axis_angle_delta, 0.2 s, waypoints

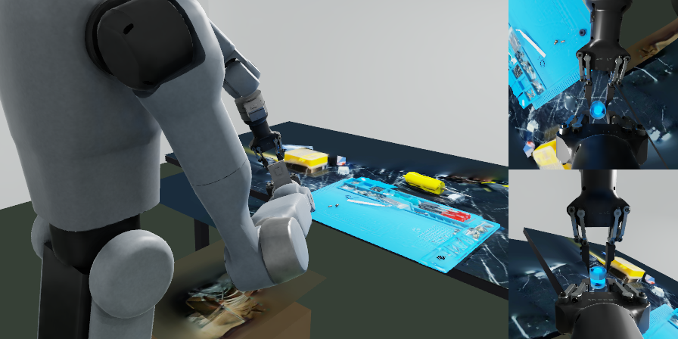R 619 97 39, 70 70 -16, 70 -62 35, 30. L 616 107 60, 36 -12 -92, -74 57 -37, 32. Camera -352 -703 511, 69 64 -33, 68 -73 0

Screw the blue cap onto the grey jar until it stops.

right position: 0.0 0.0 -0.2; rotation: 0.17 0.95 0.24 0.2; gripper: 1.2
left position: -0.3 -0.3 0.1; rotation: 0.35 -0.11 -0.93 25.2; gripper: 2.7
